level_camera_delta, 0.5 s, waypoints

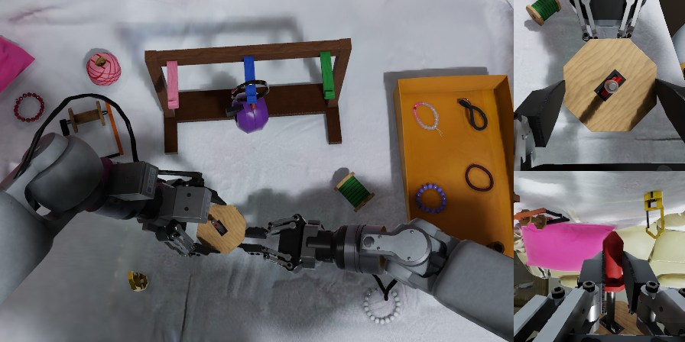R -34 1130 258, -93 33 14, -15 2 -99, 16. L -58 1053 259, 64 77 -6, -12 2 -99, 76. Camera 1229, 0 95 32, 100 0 0

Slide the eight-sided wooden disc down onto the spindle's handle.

R500500500500500500484 L507526500500500500459
